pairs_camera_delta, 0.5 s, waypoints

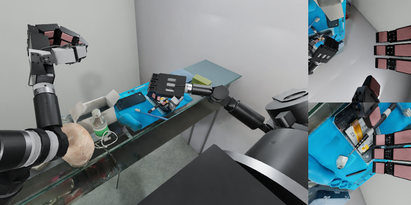R 29 -8 800, -65 73 20, -50 -61 61, 34, tips -21 93 159, -34 126 154, -39 146 131, -36 166 105. L -224 -178 465, 57 -81 -14, 39 41 -83, 42, tips -21 -99 156, -31 -140 156, -39 -161 133, -36 -178 105. Base. Head -36 41. Camera 563, 0 -75 -66

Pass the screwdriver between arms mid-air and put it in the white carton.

R: position x=+0 y=+5 z=+4 grip=-1 thumb thumb_x=+0 thumb_y=+0 thumb_z=+0 index index_x=+0 index_y=+0 index_z=+0 ring ring_x=+0 ring_y=+0 ring_z=+0 | L: position x=+0 y=+0 z=+0 grip=-1 thumb thumb_x=+0 thumb_y=+0 thumb_z=-1 index index_x=+0 index_y=-1 index_z=+1 middle middle_x=+0 middle_y=-1 middle_z=+1 | base forward=+0 left=+0 turn_left=+0.0
